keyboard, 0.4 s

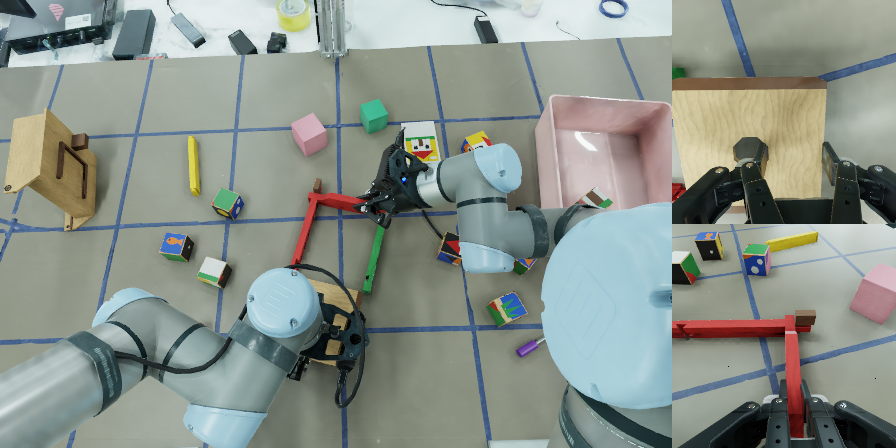R 20 767 390, -68 71 18, 25 0 97, 15. L -77 754 111, 0 100 0, -25 0 -97, 56. Camera 801, -4 91 41, 100 4 0

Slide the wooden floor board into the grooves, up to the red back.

R> x15 L> d1 f28 w10 x40
